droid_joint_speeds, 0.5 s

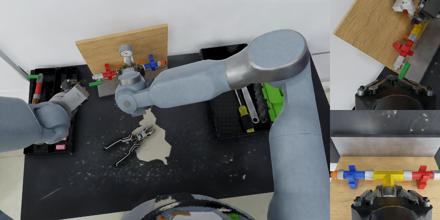R joints -148 -82 95 93 -47 -10 -64, 588 88 136, 73 8 -68, -11 99 0, 24. L joints 108 59 -34 -120 -92 -6 -32, 538 248 147, 72 -10 -68, -60 -57 -56, 0. Camera 111 15 940, 34 -4 -94, -12 -99 0

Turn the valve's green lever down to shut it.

[0.00, 0.00, 0.00, 0.00, 0.00, 0.00, 0.00, 1.00, 0.08, 0.01, -0.05, 0.02, 0.00, 0.00, -0.05, 1.00]
